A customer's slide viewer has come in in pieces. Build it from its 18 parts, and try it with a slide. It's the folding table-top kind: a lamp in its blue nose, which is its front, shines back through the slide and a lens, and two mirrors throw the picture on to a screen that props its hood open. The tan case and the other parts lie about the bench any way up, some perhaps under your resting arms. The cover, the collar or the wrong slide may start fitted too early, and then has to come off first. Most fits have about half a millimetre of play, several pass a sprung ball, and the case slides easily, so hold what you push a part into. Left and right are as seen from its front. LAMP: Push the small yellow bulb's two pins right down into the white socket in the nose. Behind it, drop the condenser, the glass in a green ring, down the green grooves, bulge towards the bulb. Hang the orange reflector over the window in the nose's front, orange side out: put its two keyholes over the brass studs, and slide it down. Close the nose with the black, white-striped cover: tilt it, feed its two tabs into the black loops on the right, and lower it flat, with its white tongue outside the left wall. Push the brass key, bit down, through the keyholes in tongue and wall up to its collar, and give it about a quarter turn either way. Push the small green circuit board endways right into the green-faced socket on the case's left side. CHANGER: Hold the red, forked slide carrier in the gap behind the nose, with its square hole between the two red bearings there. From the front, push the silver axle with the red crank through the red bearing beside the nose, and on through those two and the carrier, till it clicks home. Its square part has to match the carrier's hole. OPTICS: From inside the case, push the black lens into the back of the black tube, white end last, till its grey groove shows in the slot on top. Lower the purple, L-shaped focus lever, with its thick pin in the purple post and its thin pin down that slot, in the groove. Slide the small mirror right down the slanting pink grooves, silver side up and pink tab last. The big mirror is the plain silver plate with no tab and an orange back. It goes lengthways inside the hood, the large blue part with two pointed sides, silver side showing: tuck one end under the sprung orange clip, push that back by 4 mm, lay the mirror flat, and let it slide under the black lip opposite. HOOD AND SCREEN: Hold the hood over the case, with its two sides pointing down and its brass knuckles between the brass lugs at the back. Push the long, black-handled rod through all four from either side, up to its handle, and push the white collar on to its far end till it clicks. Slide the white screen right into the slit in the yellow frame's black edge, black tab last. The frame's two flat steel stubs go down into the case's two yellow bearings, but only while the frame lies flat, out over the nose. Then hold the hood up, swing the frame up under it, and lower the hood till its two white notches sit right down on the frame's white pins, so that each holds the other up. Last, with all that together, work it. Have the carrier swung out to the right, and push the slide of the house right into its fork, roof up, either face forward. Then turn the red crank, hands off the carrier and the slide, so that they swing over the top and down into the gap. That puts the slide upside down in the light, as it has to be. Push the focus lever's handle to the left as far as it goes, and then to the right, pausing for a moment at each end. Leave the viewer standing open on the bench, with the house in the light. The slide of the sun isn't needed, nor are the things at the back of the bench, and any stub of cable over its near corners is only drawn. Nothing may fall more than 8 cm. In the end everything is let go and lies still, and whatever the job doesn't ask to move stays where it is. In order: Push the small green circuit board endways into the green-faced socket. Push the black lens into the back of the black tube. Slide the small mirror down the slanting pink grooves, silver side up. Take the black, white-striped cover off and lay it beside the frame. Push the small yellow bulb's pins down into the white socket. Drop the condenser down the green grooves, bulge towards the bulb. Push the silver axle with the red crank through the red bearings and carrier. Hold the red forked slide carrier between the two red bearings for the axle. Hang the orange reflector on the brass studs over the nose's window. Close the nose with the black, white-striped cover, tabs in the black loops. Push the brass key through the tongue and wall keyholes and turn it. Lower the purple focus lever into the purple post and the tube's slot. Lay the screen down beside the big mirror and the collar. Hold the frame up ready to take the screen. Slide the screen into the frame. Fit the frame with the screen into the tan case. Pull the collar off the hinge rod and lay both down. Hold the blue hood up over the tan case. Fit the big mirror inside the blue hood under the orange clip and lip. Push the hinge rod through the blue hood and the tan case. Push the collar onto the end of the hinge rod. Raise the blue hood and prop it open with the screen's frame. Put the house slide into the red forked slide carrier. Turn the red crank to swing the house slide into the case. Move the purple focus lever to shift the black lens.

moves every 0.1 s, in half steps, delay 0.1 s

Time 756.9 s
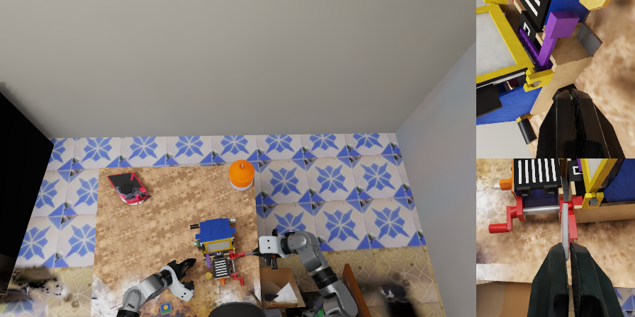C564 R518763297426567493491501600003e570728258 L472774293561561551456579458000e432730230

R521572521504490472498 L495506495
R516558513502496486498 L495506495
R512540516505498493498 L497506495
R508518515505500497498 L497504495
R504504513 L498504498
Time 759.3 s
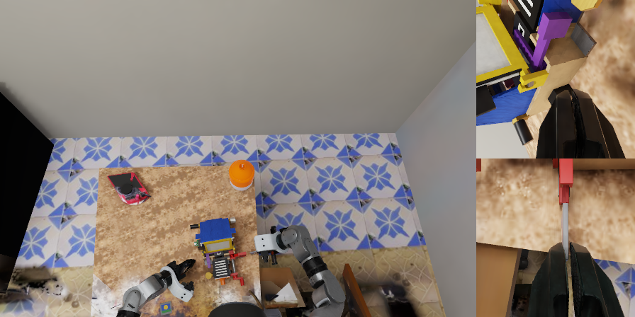C564 R522777301439579489484502599003e564728264 L471775293561562550455578457000e433730230

L507508507
L511510510
L512510512
L512512512
L515512510
L513512510502498502500
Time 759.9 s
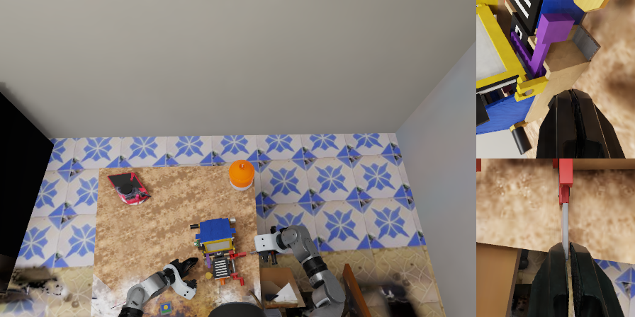C564 R522777301439579489484502599003e564728264 L473777295561562550455579457000e434732232

L513510510
L509506507
R496502499502500500498 L507502505
R492504501 L504500503
R490504499502498500498 L504500503
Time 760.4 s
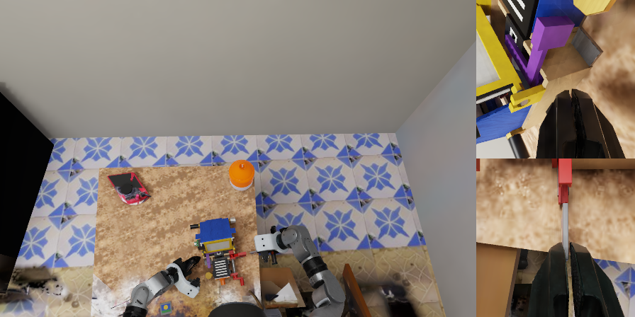C564 R522777301439579490484501599003e564728264 L475779296560562551455578457000e435733232

R488504496 L504498503
R489502494 L504498503
R488502496 L504498503
R492502497 L504498503
R495502495 L504498503
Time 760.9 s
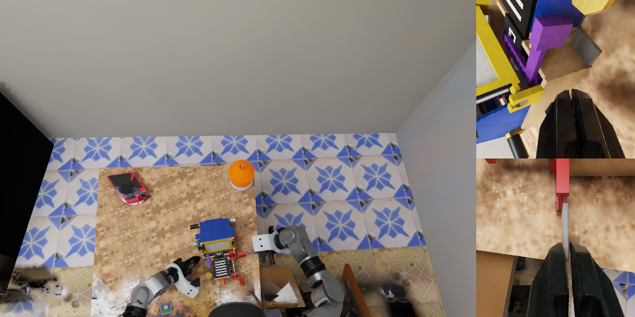C564 R520777301439579490484500599003e563728264 L475779296559562551455578457000e435733232

R498502498 L506498503
R498502498 L504498503
R499502496 L504498503
R499502496 L504498503
R498502498
R499502496
R499502496
R499502496
R498502498
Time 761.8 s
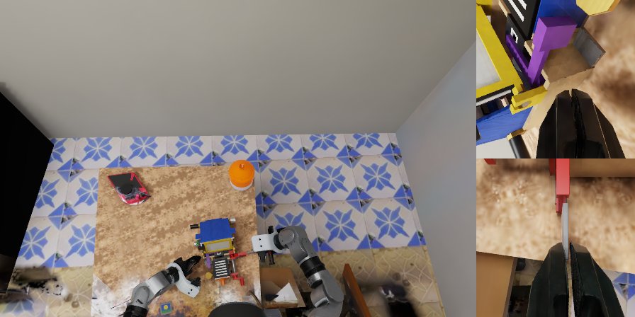C564 R520777301439579490484500599003e563728264 L475779296560562551455578457000e435733233

R498502498
R495502495
R493502493502498500498
R493500493
R497502493
R501502496
R503504496
R503504496
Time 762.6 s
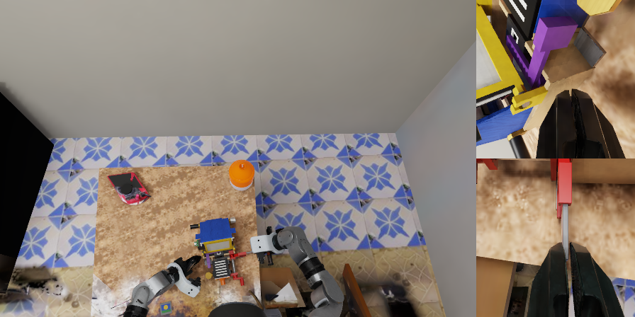C564 R519777301439579490483499598003e563729264 L475779296560562551455578458000e436734233

R503504496
R503504496
R503504496
R501504496
R499502496
R497500495498500502498
R497498495497500504498
R494500497497500510498
R494500497496500516498
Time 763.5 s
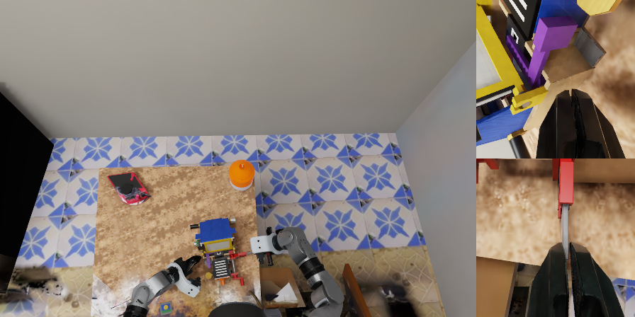C564 R519777300439578490483499598003e563729263 L475779296560562551455578458000e436734233

R494502497495502518498
R492502497497500518498
R490502499498500514498
R490500499499500510498
R490500497497500506498
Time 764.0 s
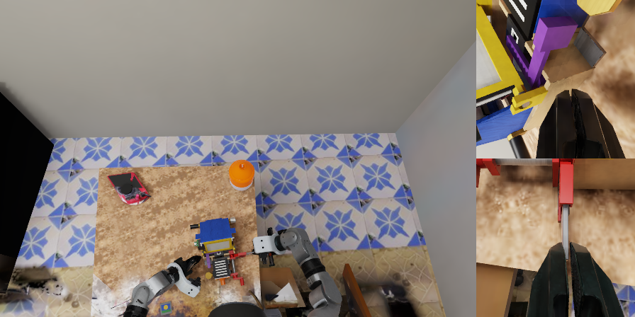C564 R518778300432572489483499599003e562730263 L475779296560562551455578458000e436734233

R490500497
R490500497
R500500500500500500498
hold
hold
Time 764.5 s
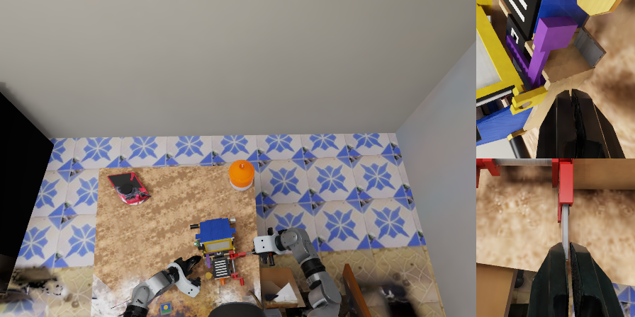C564 R518778300431572489483499599003e562730263 L475779296560562551455578458000e436734233

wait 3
R500498498
R500496498
R498494498498500500498
R498496500
R496498499497502504498
R496500499
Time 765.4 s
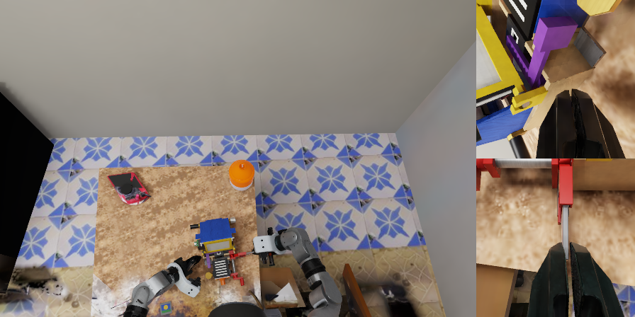C564 R518777300431572489484499599003e562730263 L475779296560562551455578458000e436734233

R494500499497500506498
R494500499
R494500499
R494498501
R492498501499500504498
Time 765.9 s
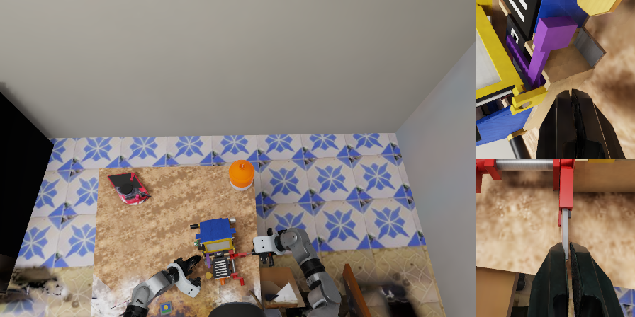C564 R518778300430571488484500599003e561730263 L475779296560562551455578458000e436734233

R494498501
R496498501
R496496501
R496496501
R496496501
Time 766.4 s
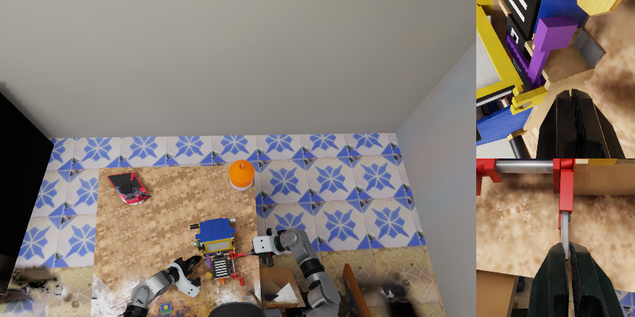C564 R517778300429570488484500599003e561730263 L475779296560562551455578458000e436734233

R498496502
R496496501
R498498502
R494498501
R490498501
R488496500
R486496498
R486496498
R486498498
R486500496
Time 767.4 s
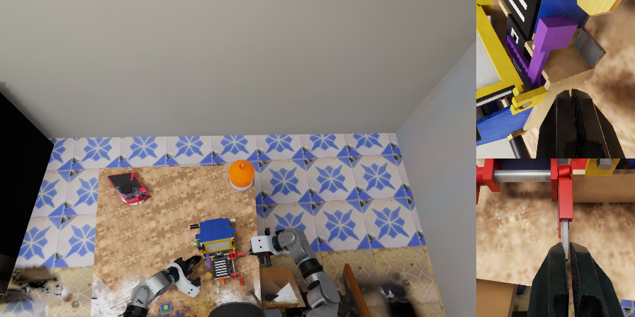C564 R515777300429570488484500599003e561731263 L475779296560562551455578458000e436734233

R482500495
R482500495
R482500495
R484498496
R484498496
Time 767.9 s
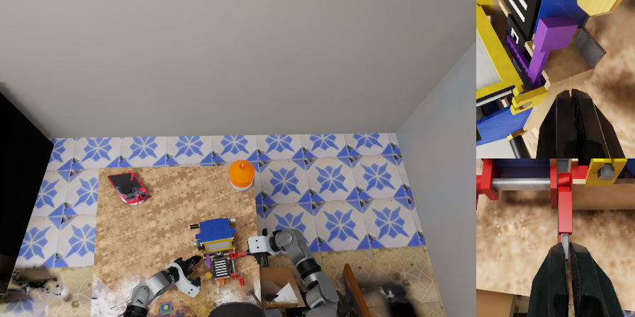C564 R513777299429570488484501599003e560731263 L475779296560562551455578458000e436734233

R486498496
R488498496
R490498497
R492498497
R492498497
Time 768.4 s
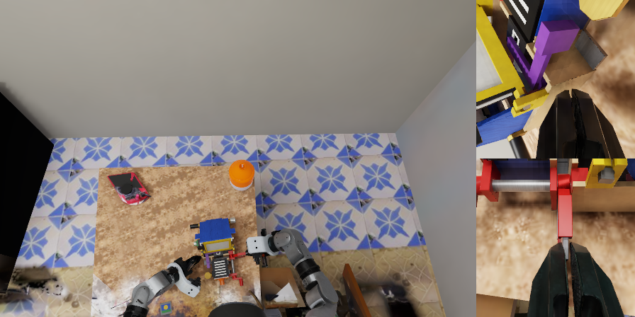C564 R512778299430570488485501599003e560731263 L475779296560562551455578458000e436734233

R492498497
R492498497
R492498497
R492498499
R494498499
R494498499
R496498499
R494498499
R490498499
R488498498
R488498498
R488498498
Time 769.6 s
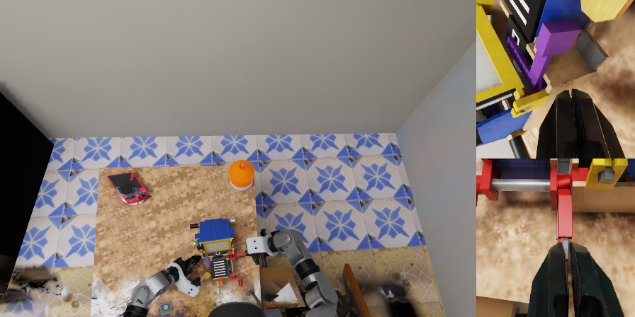C564 R512778299430570488484501599003e560731263 L475779296559562551455578457000e436734233

R488498498
R488498498
R490498499
R490498499
R490498499
R490498499
R490498499
R494498499
R498498502500500502498
R498498502500500502514
R496498501500500502513
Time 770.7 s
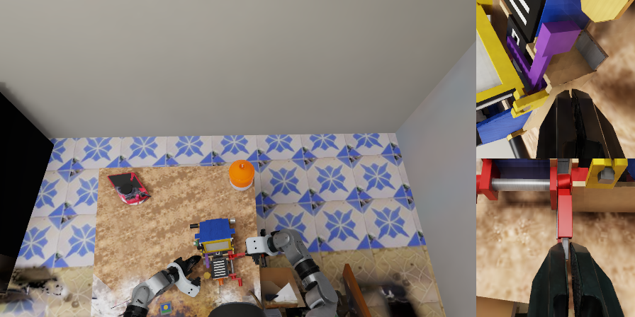C564 R512778299430570488484501599004e560731263 L475779296559562551455578457000e436734233

R496498501500500502510
R506500503
R506500503
R506500503
R514492504
R521484505
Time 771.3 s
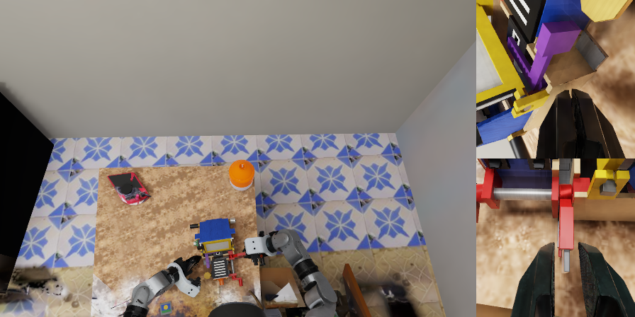C564 R511777299429569488483500599015e560731263 L475779296560562551455578457000e435733232

R531474507 L493492495
R535470507 L486486488
R535472507 L478478483
R531474507 L472476484
R519476495486516500509 L481482491
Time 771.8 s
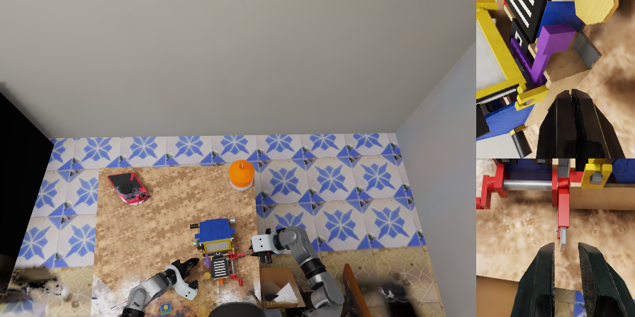C564 R516772300429569488483500599015e563729262 L473777294560562550455578458000e434732231

R509476483475528502509 L490490501
R500482472459544506505 L493496503
R497488467452552507500 L494500501
R495494465446558508500 L492500503
R497498463444558508500 L492500503
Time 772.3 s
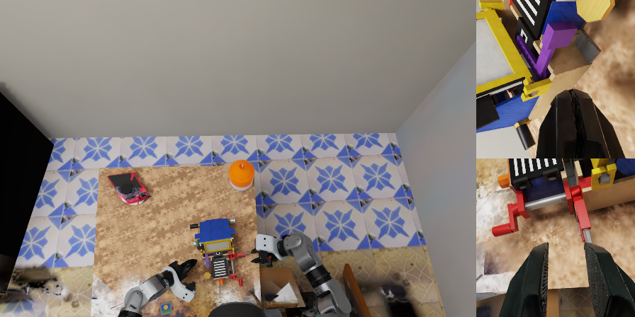C564 R516769294424564490507524597023e567730257 L473775293560562551455579458000e433730229

R497500463444558508500 L494480499499502508534
R496502461444558508500 L494460497496506516534
R496504461444558508500 L503448492493520535524
R498506461444556508500 L512450490490530551506
R498510461444556508500 L518458485487540561500
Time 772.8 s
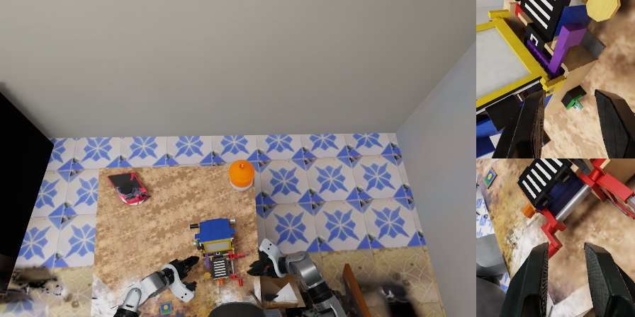C564 R514769285417556500541560568023e566736247 L473769292555571544441571461033e431727232

R500514460445556506500 L520470475483542564500
R500518460447552506500e459532446 L514488472481538564500
R504522460449548505500e459524448 L511502469481534562500
R501520466461534506500 L504520474485522544500
R498520469471524506500 L499532482488514529500
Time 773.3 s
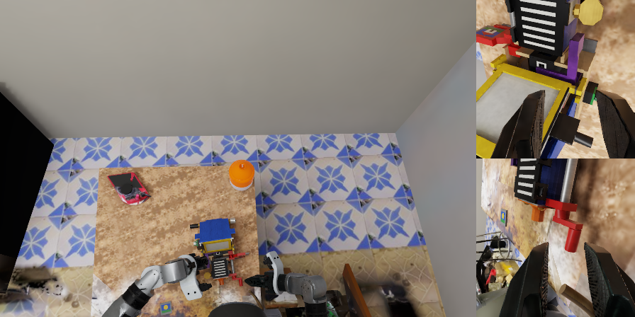C564 R512772278417553514555581522023e558744237 L478762289529593524408534481033e431723247

R503518480484510502500 L491526491494504515500
R500510484490502503500 L490514503499500508500
R500506488494498501500 L487504506501496504500
R497504490 L489502506
R496504489 L489502506501496504500
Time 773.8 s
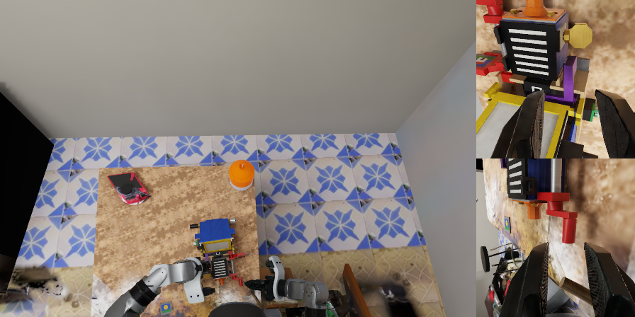C564 R513774276417553516555583511023e555745233 L479766286524595518405527486033e433724250

R496504489 L489502506501496504500
R496504489 L489502506501496504500
R496504489 L489502506501496504500
R496504489 L489502506501494504500
R498504488 L489502506501496504500
R496504487 L491502507
R497502490 L493502505
R497502490 L493500505
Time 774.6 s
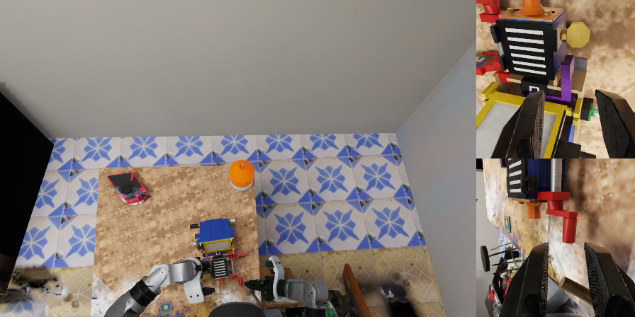C564 R512774276417553516555583510023e555745233 L479766287523596519405526485033e433724250

R497502490 L493500505
R499502492 L493500505
R499502492 L493500505
R499502492 L493500505
R499502492 L493500505
R499502492 L493500505
R499504492 L493500505
R499504492 L495500505
R499504494 L495500503
R499502494 L497500504
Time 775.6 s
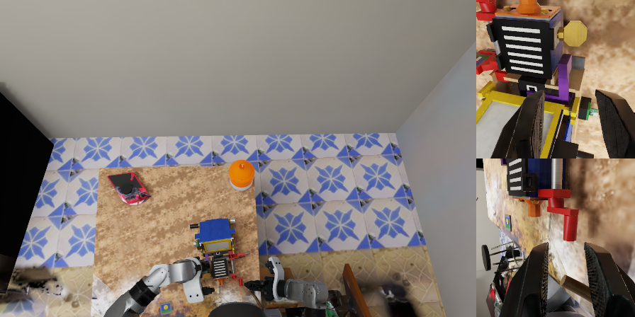C564 R512774275417553515555583510023e555745233 L478766287522596519404525485033e433724250

R499502494
R499502494
R499502494
R499502494
R499502494
R499502494
R499502496
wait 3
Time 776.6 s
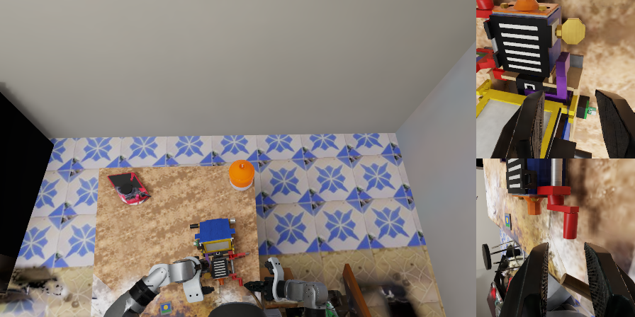C564 R512774275417553515555583510023e555745233 L478766287522596519404525484033e433724250

hold
R498504502
R494508501
R492510503
R491512505501502496500
R489514504
R489512504e514494500
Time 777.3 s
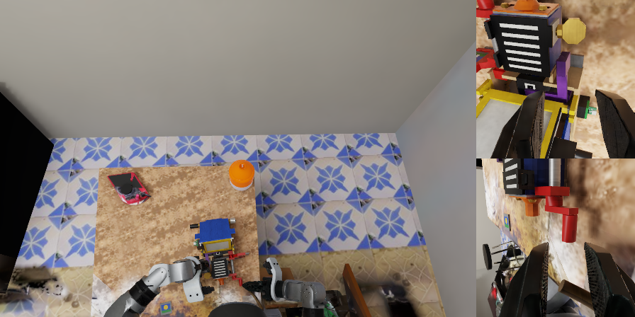C564 R510776275417553515555583509023e555745233 L478766287522596519404525484033e433724250

R489514504e522492501
R483506504
R479506503
R485508504
R485508504
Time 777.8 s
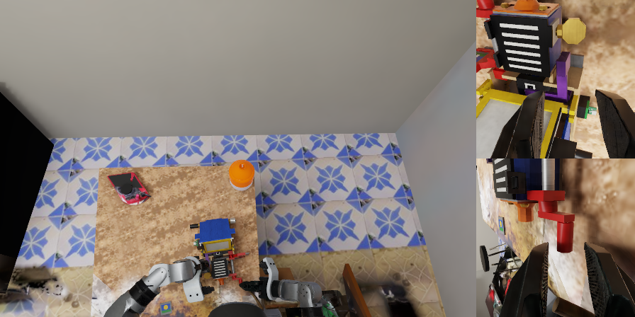C564 R508778275417554515556583509023e557744233 L478766287522596519404525484033e433724250

R487508506
R491504505e510496503
R495502503e512496504
R498498502
R495496503
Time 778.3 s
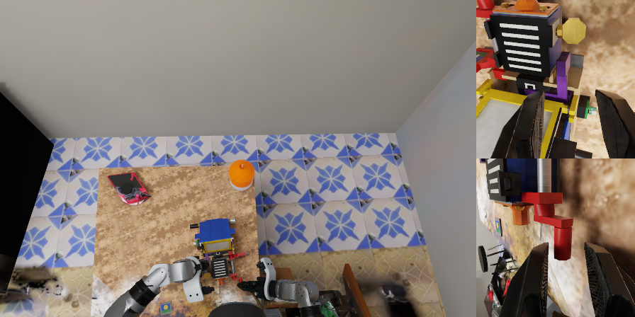C564 R507780275418555515556582509023e557744234 L478766287522596519404525484033e433724250

R497498504
hold
R499498504
R499498504
R499498504
R499498504
R499498504
R499498504
R499498504
R499498504
R499498504
R499498504
R499498504
R499498504
R499498504
R499498504
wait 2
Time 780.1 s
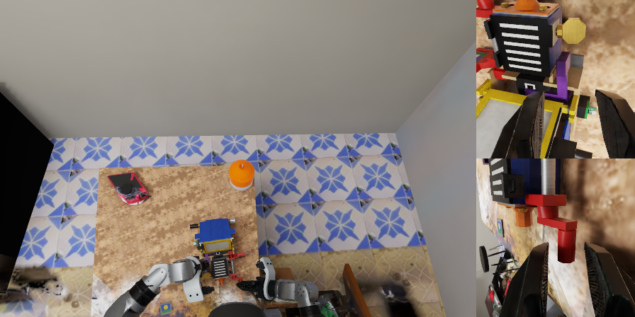C564 R506780276417554515556582509023e557744234 L478766287522596519404525484033e433724250

hold
R499496504502500502500
R497494506504500503500
R497496504504500503477
R500500502502500500477
R500500500502500500490
R500500498502500500491
R500500498502500500491
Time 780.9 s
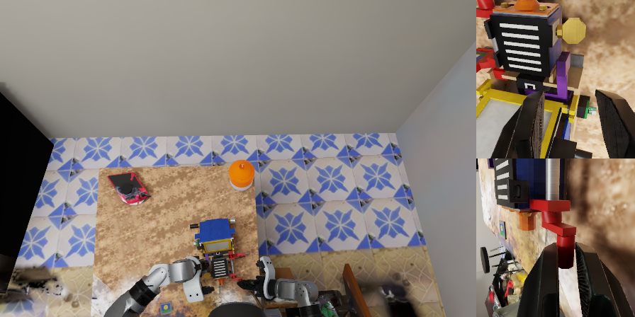C564 R506779276417553516555583510010e557744234 L478766287522596519404525484033e433724250

R500500500500498500491
hold
hold
hold
hold
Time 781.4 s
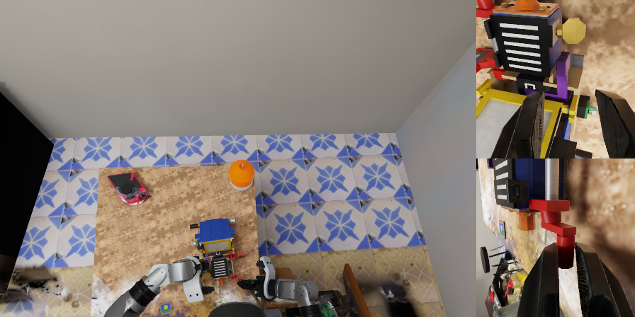C564 R506779276417553516555583510010e557744234 L478766287522596519404525484033e433724250

R498494500
R496490499
R494486499
R492482499
R490482499
R488482498e506498499
R486484498e508496499
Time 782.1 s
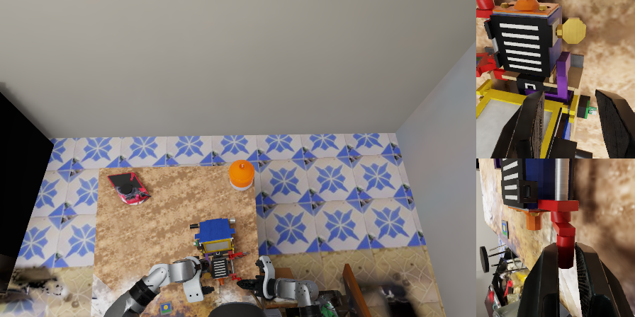C564 R505777276417554515556583510010e556744234 L478766287522596519404525484033e433724250

R484484498
R482488497
R482490497
R482494497
R484496498
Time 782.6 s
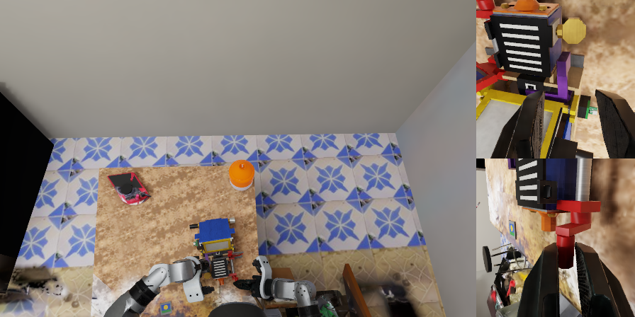C564 R503775276417553515555583510010e557744234 L478766287522596519404525484033e433724250

R484498498e504498499
R484500498e506498499
R484502498
R484502498
R484506498
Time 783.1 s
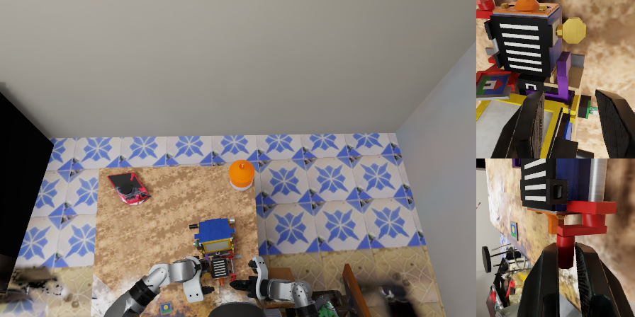C564 R500775276417553515555583511010e556744234 L478766287522596519404525484033e433724250

R486508498
R486510498
R488510498
R490512499
R492514499
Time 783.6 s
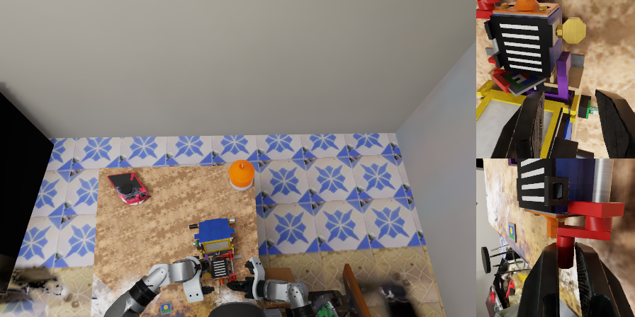C564 R497777275417553515555583511010e555745234 L478766287522596519404525484033e433724250

R494516499
R496516499
R498510500
R498506500
hold
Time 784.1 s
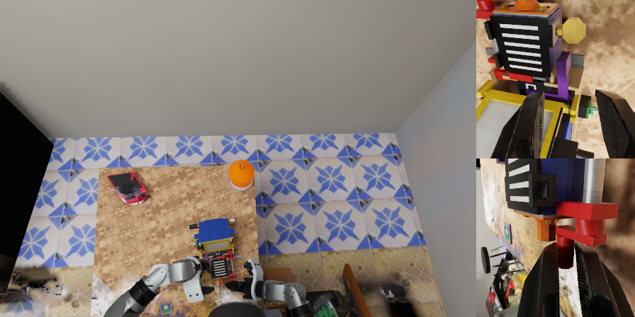C564 R497779275417553515555583510010e555745235 L478766287522596519404525484033e433724250

hold
hold
hold
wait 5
L504510503500496500500
L507520507
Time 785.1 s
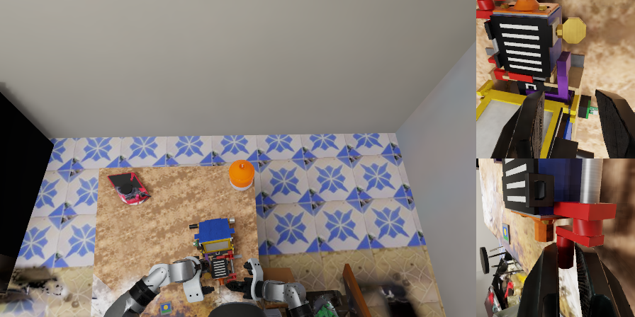C564 R497780275417553515555583511010e555745235 L478766287522596520404525484033e433724250

L505520505
L504522501
L504520501498498500500
L504522501
L502518500e499496504
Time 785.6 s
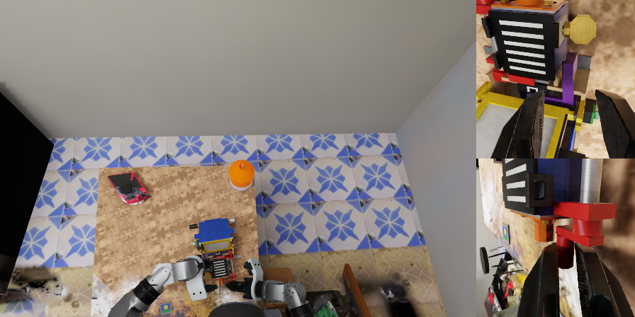C564 R497780275417553515555583511010e555745235 L480769289522595521405526482033e435726250

L502518498e499496504
L500516498
L500518498
L502516500
L502512498
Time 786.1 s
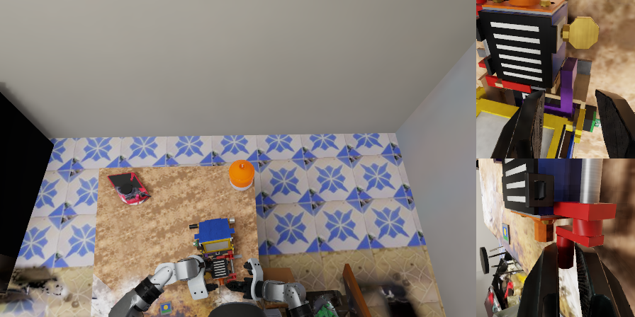C564 R497780275417553515555583511010e555745235 L480772290522595520405526482033e435726251

L501508496
L503504496
L503504496
L501504496
L501504496
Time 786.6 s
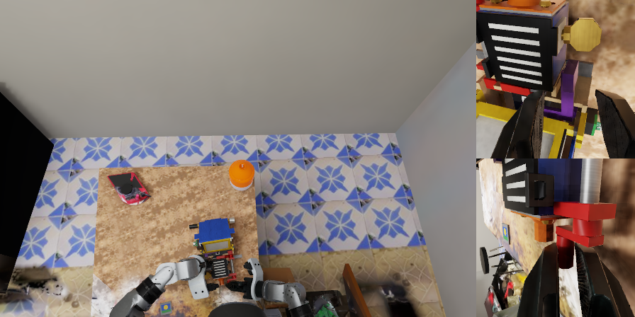C564 R497780275417553515555583511010e555745235 L480773290522596520405525482033e435727251

L501502496
L501502496
L501504496
L501504496
L501502496
L501502496
L501502496
L501502496
L501502496
L501502496
L500502498
L500502498
hold
L497506495
L491508495
L489510494
L484510498
L484508498
L482506497
L486504500
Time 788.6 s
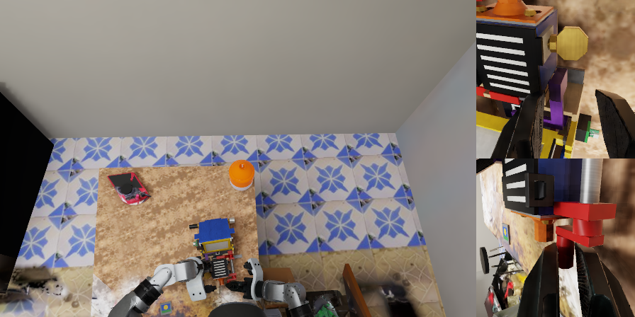C564 R497780275417553515555583511010e555745235 L478775289522596520405526482033e434726250

L486502500
L484502500
L484502498
L488502498
L490502499
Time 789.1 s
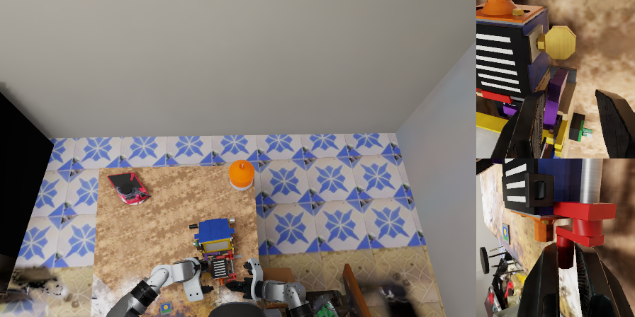C564 R497780275417553515555583511010e555745235 L477776288523595520405526482033e433725249

L492502499
L492502499
L492502499
L492502499
L492502499
L492502499
L494500499
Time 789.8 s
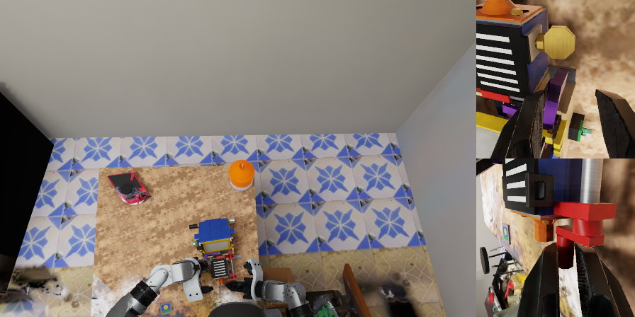C564 R497780275417553515555583511010e555745235 L477776288523595520405527482033e433725248

L496500501
L496500499
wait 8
L502496502
L508490503502498502500
L513488506
L521490507
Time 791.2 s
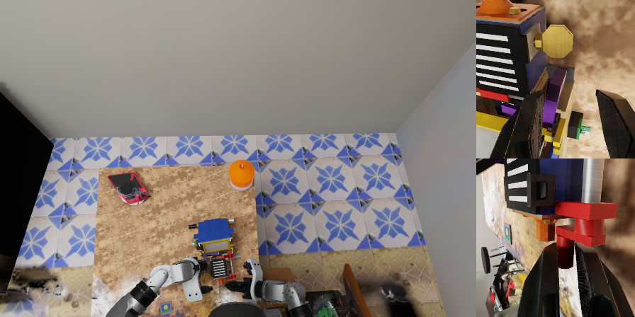C564 R496780275416553515554583511010e555745235 L476775288520596520405524482034e433725249

L529492508
L536496505
L538496502501502494500
L538498502
L530496502
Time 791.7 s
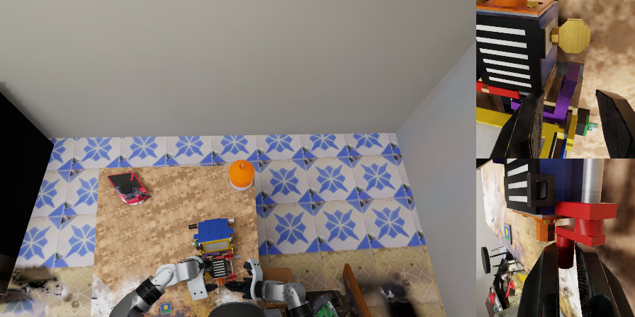C564 R496780275416553515554583511010e555745235 L479775290518596521405522480034e435727250

L528496504501504494500
L526496504
L530496504501504494500
L528498504
L528498504
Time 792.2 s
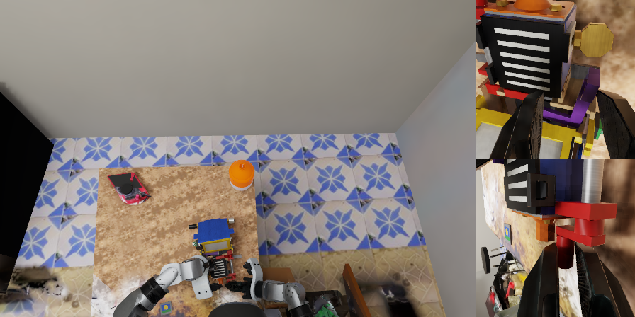C564 R496780275416553515554583511010e555745235 L482774290519596521405523480034e437729252

L528498504
L524498503
L520496503
L516496502e501494510
L516496502e501494508
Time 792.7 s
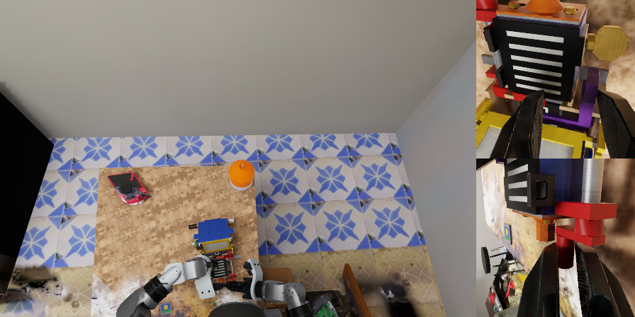C564 R496780275416553515554583511010e555745235 L484775290518596520405522480034e439729253

L516496500
L518496501501504494500
L518496501501504494500
L516496500501504494500
L516496500501504494500
L516496500501504494500
L516496500
L516496500
